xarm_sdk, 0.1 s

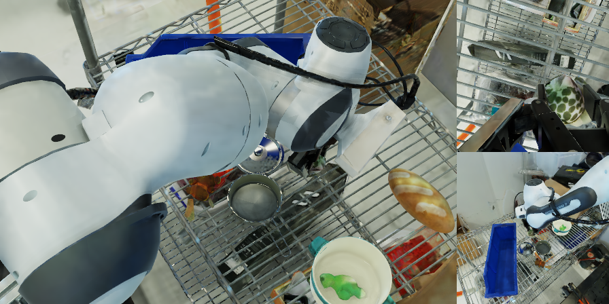R 713 121 46, 1 1 -100, -93 -37 -2, 43. Camera 341 -244 931, 24 44 -86, 88 -48 0
arm.set_servo_cartesian([713.3, 121.1, 45.6, -179.1, 0.0, -68.1])
arm.set_gripper_position(415)

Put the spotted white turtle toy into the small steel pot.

arm.set_servo_cartesian([623.2, 112.8, 73.6, -180.2, 0.3, -92.8])
arm.set_gripper_position(29)
